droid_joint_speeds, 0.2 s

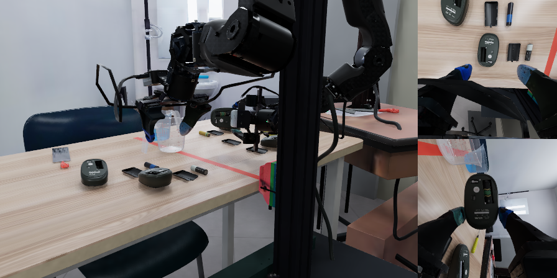R joints -11 15 -39 66 -72 -44 -32, 274 -102 101, 100 -1 -9, 9 -16 98, 57. L joints 27 -25 5 121 -20 18 65, 189 188 113, 40 1 -92, 3 -100 0, 79. Camera -405 620 289, 71 -66 -24, -68 -73 0

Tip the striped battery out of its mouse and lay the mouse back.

[0.02, -0.16, 0.02, -0.23, -1.01, 0.21, -0.57, 0.82, 0.00, 0.00, 0.00, 0.00, 0.00, 0.00, 0.00, 0.12]
